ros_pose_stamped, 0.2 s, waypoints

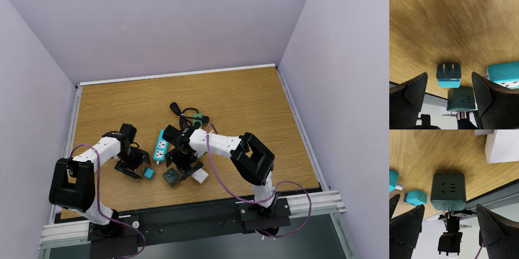R 186 38 68, -12 21 -97, -83 -56 -2, 83. L 224 184 27, -7 -9 -99, 85 -53 -1, 69. Camera -129 -28 998, 48 -3 -88, -11 -99 -2
right_pose: {position: {x: 0.1863, y: 0.0379, z: 0.0681}, orientation: {x: -0.878, y: 0.463, z: 0.102, w: 0.064}}
right_gripper: {position: 0.0825}
left_pose: {position: {x: 0.2242, y: 0.1844, z: 0.0270}, orientation: {x: 0.874, y: 0.482, z: -0.052, w: 0.023}}
left_gripper: {position: 0.0693}

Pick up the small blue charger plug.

right_pose: {position: {x: 0.2219, y: -0.0003, z: 0.1140}, orientation: {x: -0.843, y: 0.514, z: -0.009, w: 0.160}}
right_gripper: {position: 0.0826}
left_pose: {position: {x: 0.2213, y: 0.1832, z: 0.0170}, orientation: {x: 0.878, y: 0.475, z: -0.050, w: 0.022}}
left_gripper: {position: 0.0681}
